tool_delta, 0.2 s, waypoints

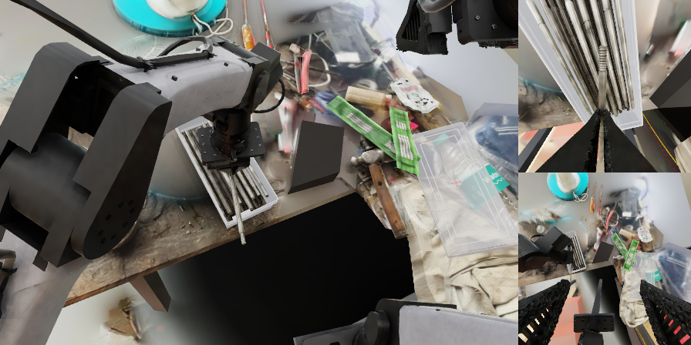R 224 238 302, -8 88 48, 98 -1 18, 94. L 21 581 321, 5 100 -2, 98 -4 20, 7. Camera 663, 11 87 48, 99 -13 0

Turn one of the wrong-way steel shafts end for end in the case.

R500500500 L501496489506502515493
